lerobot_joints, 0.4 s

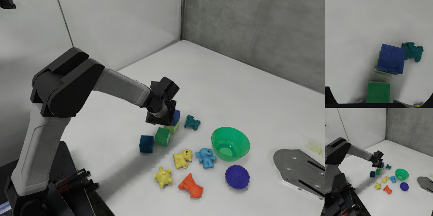R joints -3 126 80 -11 -18 -27, 485 8 117, 53 28 -80, 49 -87 2, 52. Camera 93 -361 718, 53 50 -69, 68 -73 0
{"j1.pos": -2.8, "j2.pos": 125.6, "j3.pos": 79.6, "j4.pos": -11.4, "j5.pos": -17.6, "j6.pos": -27.5, "grip.pos": 70}

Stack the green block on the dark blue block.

{"j1.pos": -3.3, "j2.pos": 127.6, "j3.pos": 78.0, "j4.pos": -7.8, "j5.pos": -16.2, "j6.pos": -24.2, "grip.pos": 100}
